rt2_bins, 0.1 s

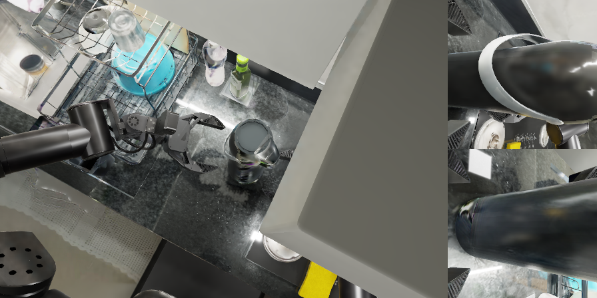R 432 -9 54, -7 81 -58, 100 9 -1, 103. L 416 116 151, 31 -86 -40, -94 -33 -2, 103. Camera 216 15 1012, 22 12 -97, 47 -88 0

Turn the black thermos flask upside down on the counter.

0 128 128 127 128 128 129 0 127 127 124 126 128 127 0
